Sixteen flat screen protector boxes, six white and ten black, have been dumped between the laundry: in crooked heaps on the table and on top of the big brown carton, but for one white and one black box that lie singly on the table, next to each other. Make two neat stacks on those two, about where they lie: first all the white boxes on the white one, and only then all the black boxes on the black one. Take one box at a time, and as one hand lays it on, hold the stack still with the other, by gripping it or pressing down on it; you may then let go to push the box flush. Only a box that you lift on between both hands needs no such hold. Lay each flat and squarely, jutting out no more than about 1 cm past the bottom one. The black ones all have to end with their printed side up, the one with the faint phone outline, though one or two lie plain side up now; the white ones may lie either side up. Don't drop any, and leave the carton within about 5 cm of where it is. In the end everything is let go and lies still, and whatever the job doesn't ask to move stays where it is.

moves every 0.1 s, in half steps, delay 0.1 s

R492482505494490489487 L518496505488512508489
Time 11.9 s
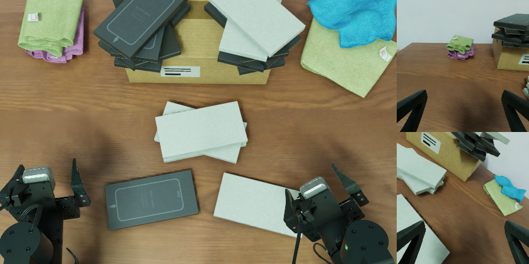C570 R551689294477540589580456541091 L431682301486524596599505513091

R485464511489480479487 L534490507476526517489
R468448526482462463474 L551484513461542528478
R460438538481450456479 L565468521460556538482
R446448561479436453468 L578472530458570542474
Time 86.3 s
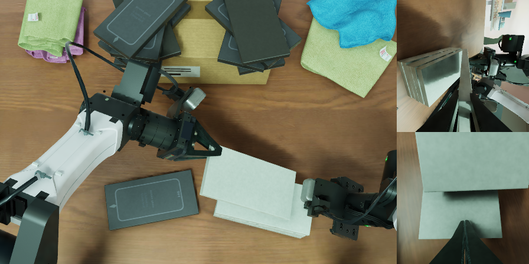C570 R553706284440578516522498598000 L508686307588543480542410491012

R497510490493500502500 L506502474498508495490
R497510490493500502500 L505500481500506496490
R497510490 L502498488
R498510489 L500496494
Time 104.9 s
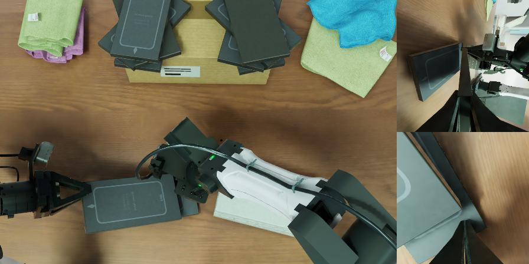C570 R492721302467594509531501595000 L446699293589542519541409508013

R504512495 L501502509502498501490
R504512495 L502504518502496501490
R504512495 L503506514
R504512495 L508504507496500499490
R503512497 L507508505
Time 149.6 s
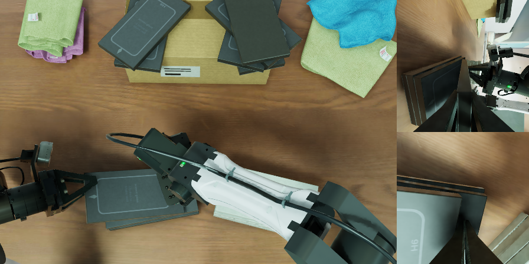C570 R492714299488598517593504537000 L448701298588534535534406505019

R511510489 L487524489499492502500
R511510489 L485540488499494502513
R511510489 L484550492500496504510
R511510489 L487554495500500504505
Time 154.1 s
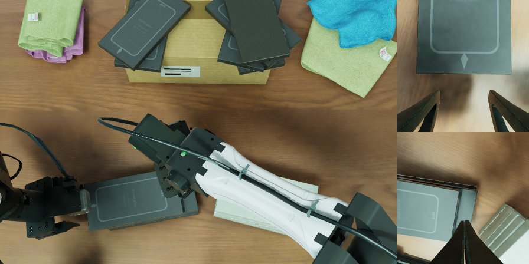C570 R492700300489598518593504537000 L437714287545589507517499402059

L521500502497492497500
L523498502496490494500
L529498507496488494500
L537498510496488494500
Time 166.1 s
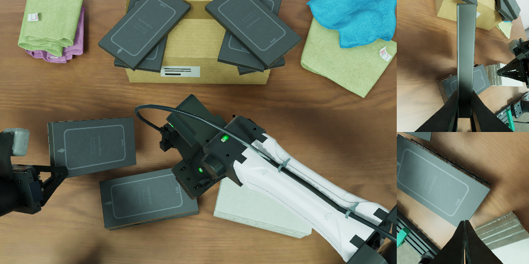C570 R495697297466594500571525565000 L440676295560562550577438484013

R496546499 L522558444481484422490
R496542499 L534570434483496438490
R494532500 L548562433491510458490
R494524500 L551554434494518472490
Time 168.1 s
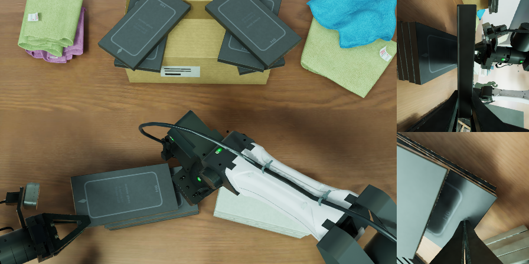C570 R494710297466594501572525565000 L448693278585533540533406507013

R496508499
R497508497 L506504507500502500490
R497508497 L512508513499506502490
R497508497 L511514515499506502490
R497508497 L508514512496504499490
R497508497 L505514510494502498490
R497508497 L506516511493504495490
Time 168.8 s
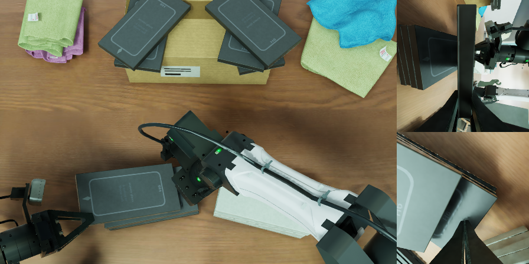C570 R494711297466594501572525565000 L449695279586534538536407504013

R499508497 L507516509493504495490
R499508497 L508514507491504495490
R499508497 L505512504495504496514
R499508497 L504510501496504499508
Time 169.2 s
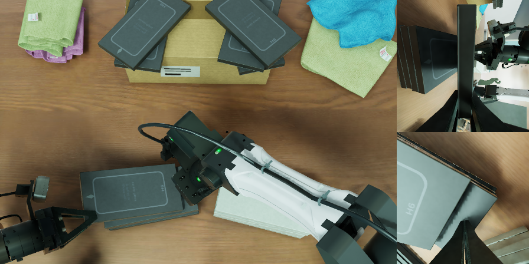C570 R494711297466594501572525565000 L450697280587534536534406505014

R499508497 L499520497497502501512
R499508497 L494528493497502503505
R499508497 L494540493497502501514
R499508497 L492550493497502501510
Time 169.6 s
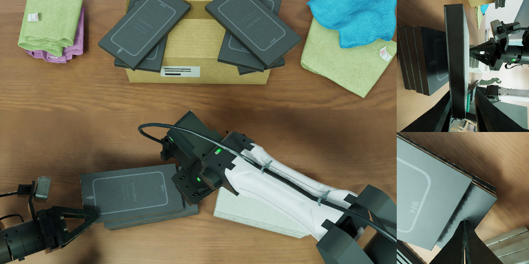C570 R494711297466594501572525565000 L450700281587534536535407504029

R499508497 L494554493497504501505
R499508497 L497552492
R499508497 L502542490493504497518
R499508497 L507534488490504492518
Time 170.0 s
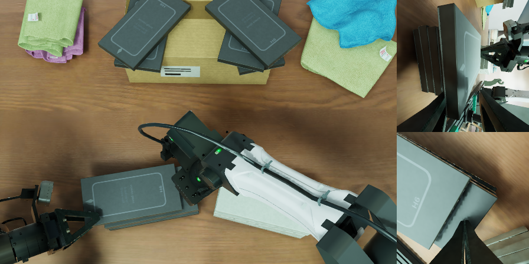C570 R494711297466594501572525565000 L449708281586535537536407504042

R499508497 L493522495493504495509
R499508497 L480514503497504501500
R499508497 L458508499502504507500
R499508497 L443504493502504505500
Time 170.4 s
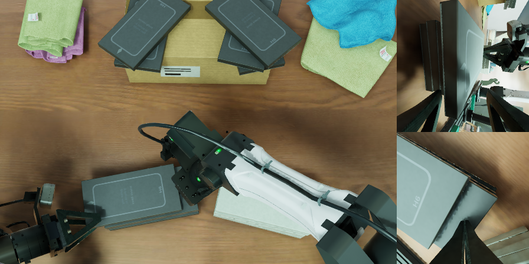C570 R494711297466594501572525565000 L447710280587533537532406508055

R500490506501500503500 L442506484500506504500
R501470515505502504500 L445510481502510507500
R503454514505502504500 L462512481502512507500
R501438509 L478514485502512507500
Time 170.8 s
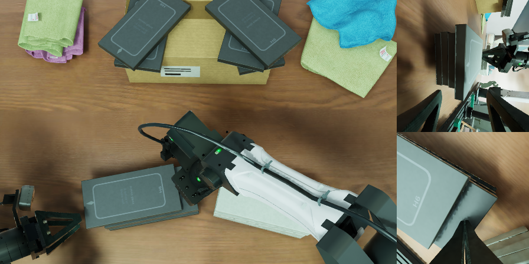C570 R494710297467594501572525565000 L438709279586532539532406508055

R498420510505500504500 L482510491514530518500
R491400518510500508500 L475504497526544532500
R484402524513500511500 L477510504538556545500
R485416522513500511500 L487514506545562550500
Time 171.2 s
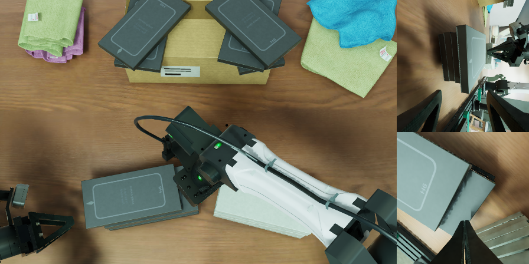C570 R496703296469595498573525564000 L435709280588538530542409493055

R489440517511500511500 L491514507546562548500
R492454514510500508500 L488514508546560548500
R492458514510500508500 L487512510546560548500
R495458513510500508500 L487510512548562548500
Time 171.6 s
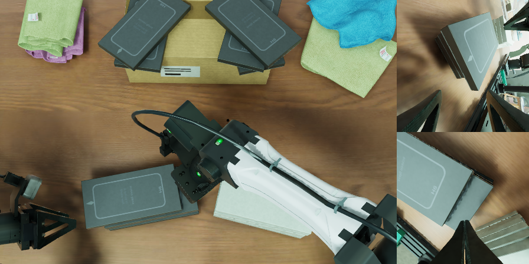C570 R495701296469595498573525564000 L436709281584553515554426459055

R494458515509500510500 L489510511547560546505
R495458513508500507500 L490510509543558544505
R493460512508500507500 L492512505543560544500
R492460514510500508500 L495514502543560544500
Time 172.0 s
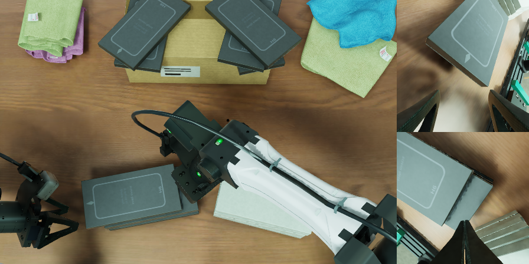C570 R496701296470595498573525564000 L436709283575566507552448432059

R492464514509500510500 L495512507543560544500
R496476509506500507500 L496510511541558544500
R500490506 L499510519542558546500
R500500504 L503510520544558547500
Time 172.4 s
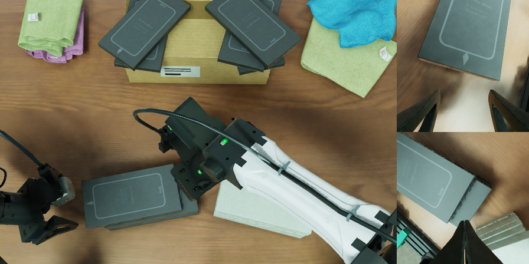C570 R495696297466594502572525565000 L436710286559581506537480409059

R501502503 L502508511528542534500
L497506501512524520500
L494508500503510510500
L496506500502506507500
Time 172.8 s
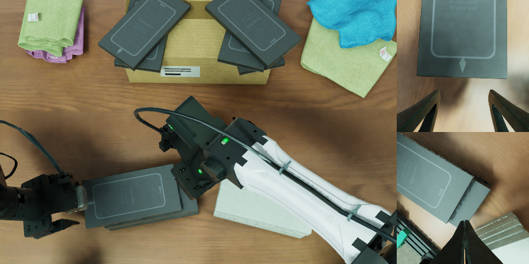C570 R495696297466594502572525565000 L438710287548587508520498402059

L497506503500504506500
L497504503500504506500
L497504501
hold
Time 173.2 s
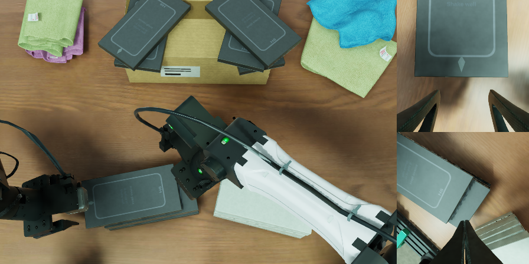C570 R495696297466594502572525565000 L437711287546588507518499402059

hold
hold
hold
hold
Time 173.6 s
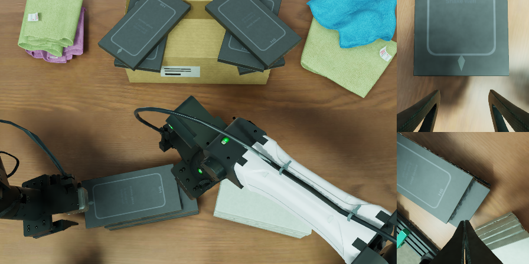C570 R495696297466594502572525565000 L437711287545589507517499402059

L512498502499494497500
L524498505497490497500
L536496506498490495500
L541496505498490495500
L535496503498490495500
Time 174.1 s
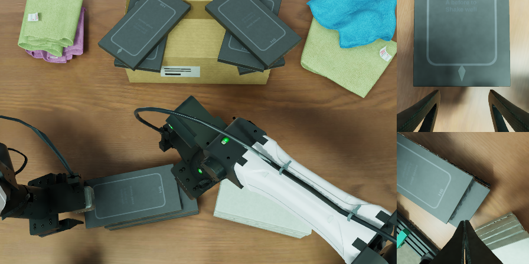C570 R495696297466594502572525565000 L440711288544589507517499402059

L532494501498492495500
L530494501498494495500
L527494502498496493500
L525496501498496493500
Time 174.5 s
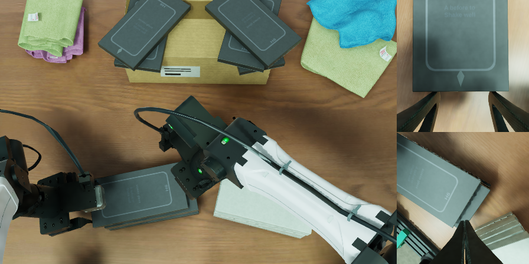C570 R495696297466594502572525565000 L445711288544590507518499402059

L523496500500498494500
L525494501
L523494502501498496500
L516494502
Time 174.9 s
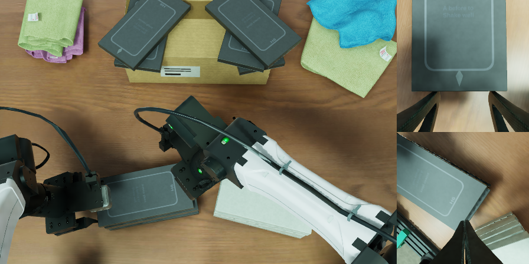C570 R495696297466594502572525565000 L447711288544590507517499401059

L511496500500496496500
L506498500498496495500
L506498500
L506498500
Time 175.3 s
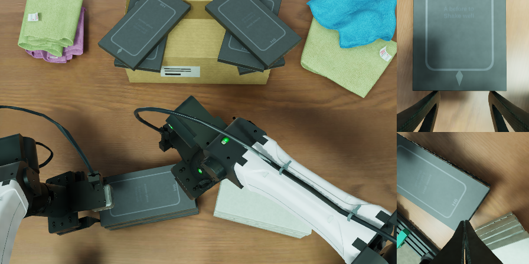C570 R495696297466594502572525565000 L448710288544590507517500402059

L506498500
L504498500
L504500500
hold
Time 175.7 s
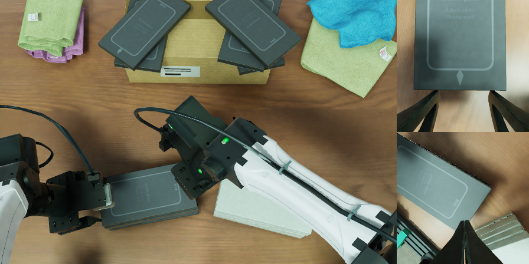C570 R495696297466594502572525565000 L449710289545589508518499402059

hold
hold
hold
R500506494499508497500 L482490502500500500500
R501512487497518497500 L464480503502498501500
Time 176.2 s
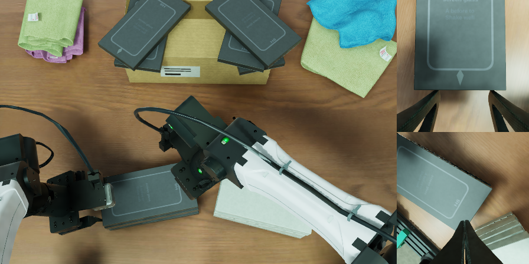C570 R495696297466594502572525565000 L449710288546589507519498402059

R501508487496530499500 L457462511506496500500
R502502490496538499500 L456446524511496500500
R496490494499544502500 L463448550511472494500
R495484496500550504500 L468454578510448487500
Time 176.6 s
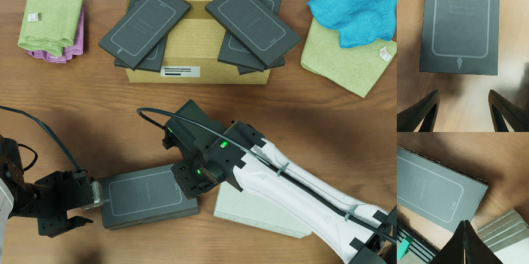C570 R495698298467594505580525554000 L445705288547588508524495403059

R498480495502552507500 L478460601501422470496
R498480495502550507500 L483460616493404457500
R500482496502546505500 L498470615482396442493
R500484496500542504500 L511478609474396430495
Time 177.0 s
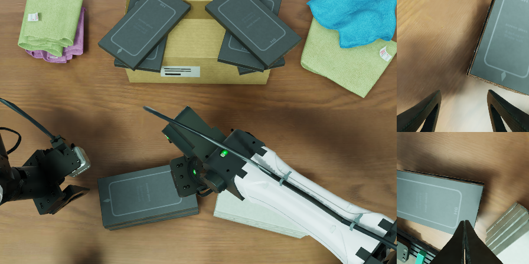C570 R494697298467594513590527535000 L441702303552581528556493417055

R500486494500530504500 L508476612471398420494
R500486494501520503500 L506474612468402410500
R501488492503510503500 L502472606462408404494
R499488491503504503500 L500472601460416399500
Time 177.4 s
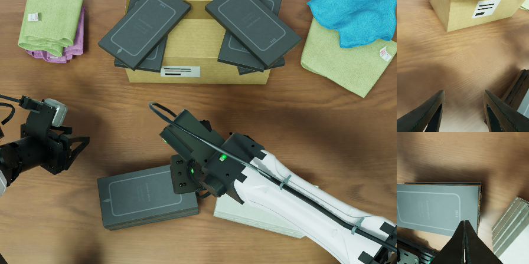C570 R494696299469593517594527521000 L438698325556562555582468453047

R499488491 L497474597459422396494
R497488490 L494480594457428395500
R498490493 L487476600458434392500
R500494496 L478470612463436389500
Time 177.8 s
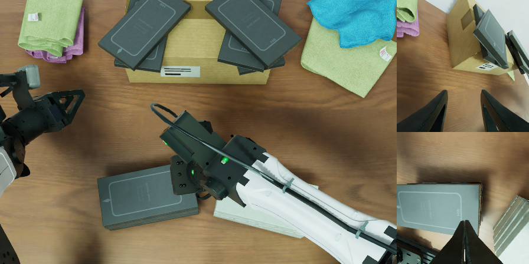C570 R494695298468593519594528520000 L436693344556540573570430484041

L480474608465444392500
L480478606468448395500
L494488592471460420500
L507498582475472443500
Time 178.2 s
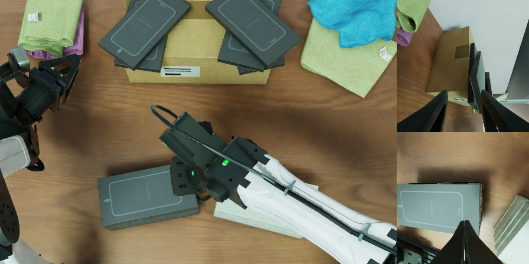C570 R494695298468593519594529520000 L437691359553521582529404505041

L510494568484480468500
L509486561495484485500
L495484545500486494500
L487486534503488499500
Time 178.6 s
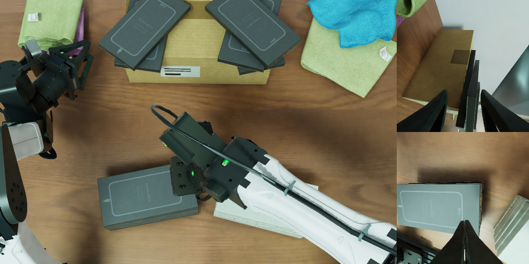C570 R494695298468593519594529520000 L442693366553519583510402517041

L480488524504488501500
L481488523506488502500
L481488523505490504500
L481488521505490504500
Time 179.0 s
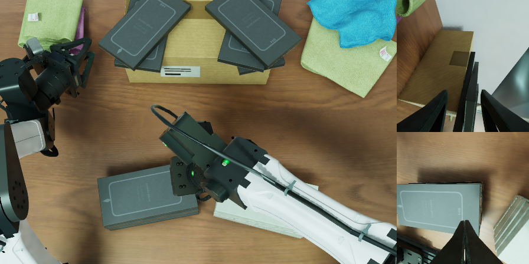C570 R494695298468593519594529520000 L442693368552519583508402518041

L485488518505492504500
L489494511503494503500
L493498506
hold
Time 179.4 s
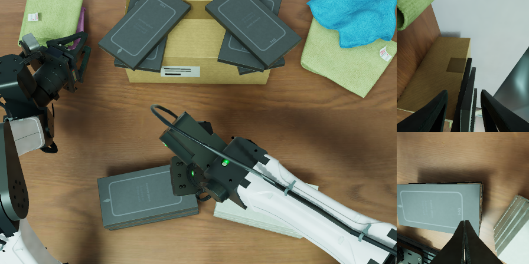C570 R494695298468593519594529520000 L440691370548518586508402516041

hold
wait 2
L524498499500506500500
L548498497500512500500
L564500495500516500500
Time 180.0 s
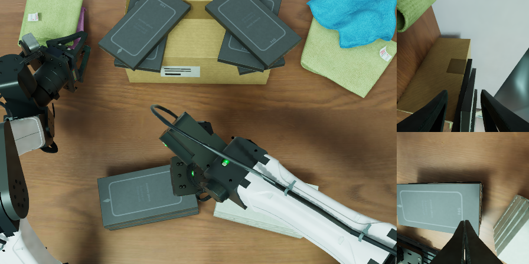C570 R494695298468593519594528520000 L441691370549518585509402516041

L567500494500516500500
L552500494500512500500
L541500494500510500500
L523500496500506500500
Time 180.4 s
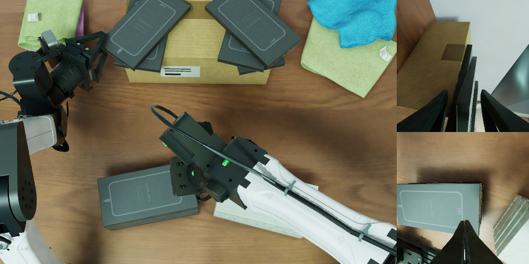C570 R494695298468593519594528520000 L451691370555518582510402516041

L512500496
L506500496
L505500498
L500480496504502501476
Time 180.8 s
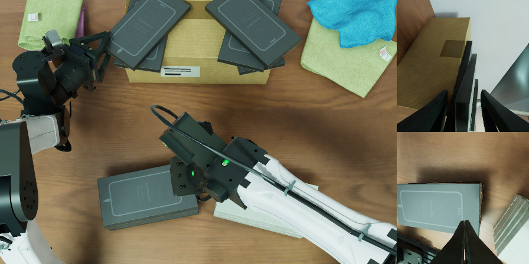C570 R494695298468593519594528520000 L452691370556518581510402515041

L493460495506502500476
L495452496506502500487
L500446496
L505440498506502500483
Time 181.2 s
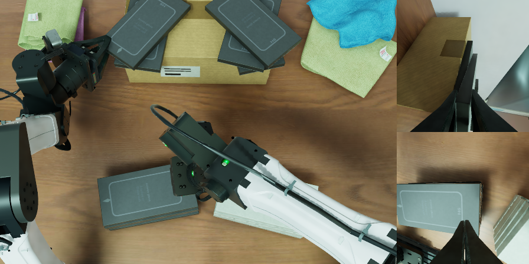C570 R494695298468593519594528520000 L452691370556519581510402517017

L507436498506504500483
L504448495504502501486
L500464494502502501487
L501452492506502500488
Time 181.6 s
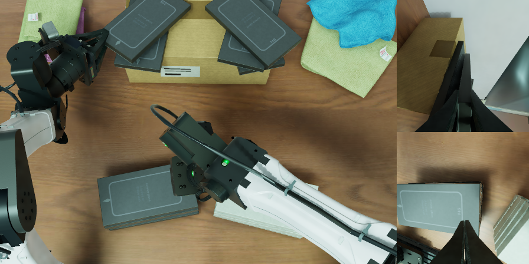C570 R494695298468593519594528520000 L452686370556519580510402517013

L501438492510502497488
L495420485513504501490
L489402479514506503490
L488396442514520518490
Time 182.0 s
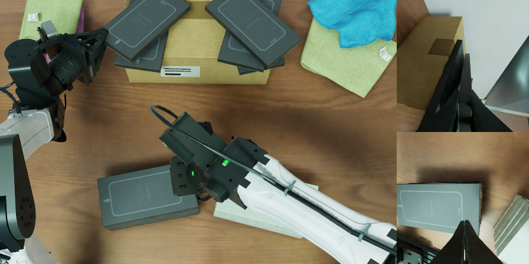C570 R494695298468593519594528520000 L453682369557521579510402519013

L481398411517532534490
L478406374522546543490
L483412356529558546490
R501530498499502497500 L484424352534560539490
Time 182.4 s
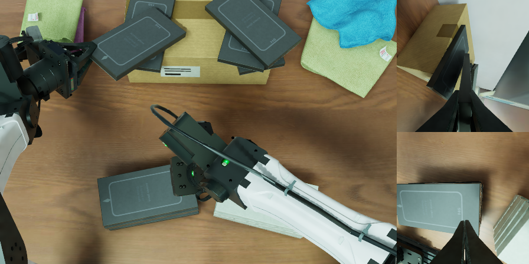C570 R494695298468593519594528520000 L448677354563536569524407527013

R503562497497502497500 L485432357541560533490
R505570498 L482456369536556524490
R507566498496502494500 L479476378531552519490
R504552500498502495500 L479504378524546516490
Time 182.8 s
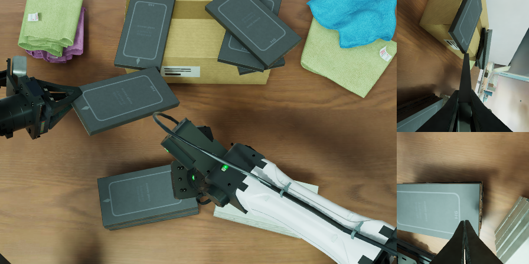C570 R494701298467592520593529521000 L444673325576547545539412527013

R504542501 L479526378518544515490
R504536501 L491548379516540508490
R504534501 L503562381516536502490
R504534501 L518568398520530493490
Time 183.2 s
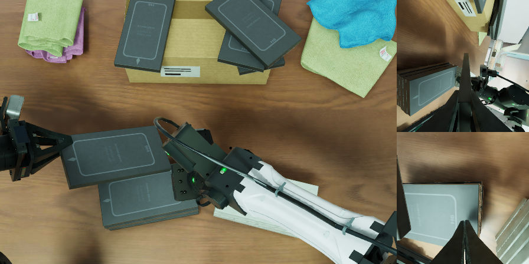C570 R494703298467592520593529521000 L442678307582549530543413523013

R504532501497502497500 L527560420524524488490
R504532501 L519532456524514492490
R504532500 L512508479519506495490
R504528500 L505496493512500496490
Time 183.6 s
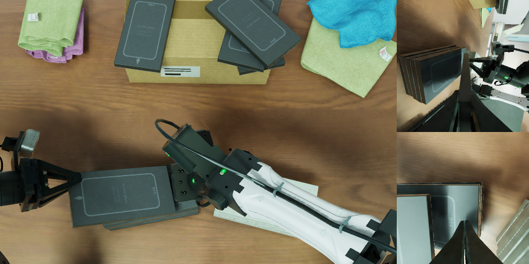C570 R494705298466592520593530521000 L444687295587544523542410511012

R504526500 L507494494507498494490
R504524501 L507494494503496493490
R504524501 L507496494500494494490
R504524501 L507496494498494493490
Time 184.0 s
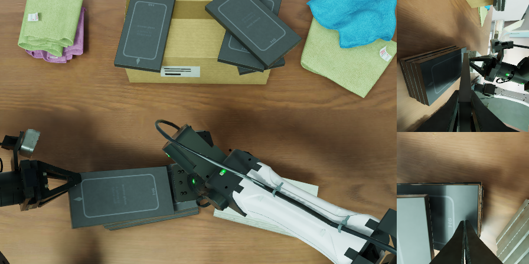C570 R494706298466592520593529521000 L444687295587544523543410506012

R504520500 L506494496498494493490
R504512500 L504492500500496496490
R504512500 L502494501
R504510500 L502496501
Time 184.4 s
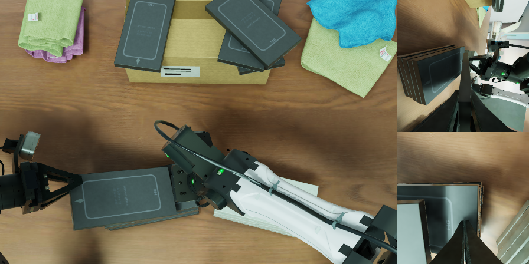C570 R494707298467592520594529520000 L445687295588542524541409508012

R504510500
R504510500
R503508499
R503508499
